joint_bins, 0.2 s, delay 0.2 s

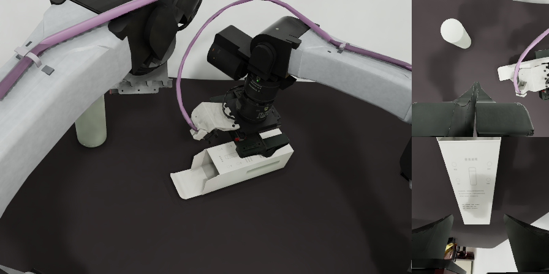R joints 44 124 111 -77 1 -63, 313 -56 104, 0 -1 -100, 95 30 0, 87. L joints -34 78 89 -67 -25 -32, 279 189 274, 65 7 -76, 10 -99 -1, 0. Camera -119 194 687, 58 -20 -79, -11 -98 17

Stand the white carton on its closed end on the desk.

128 129 120 137 128 128 255 128 128 128 128 128 128 0
